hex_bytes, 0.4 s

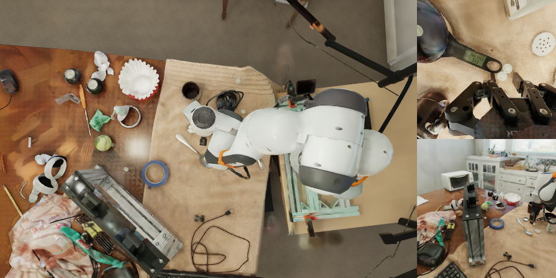R -21 1233 137, -1 100 0, -10 0 -99, 39. Camera 1252, -1 100 8, 100 1 0

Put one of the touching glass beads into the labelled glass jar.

7FD80480A8008008008C9
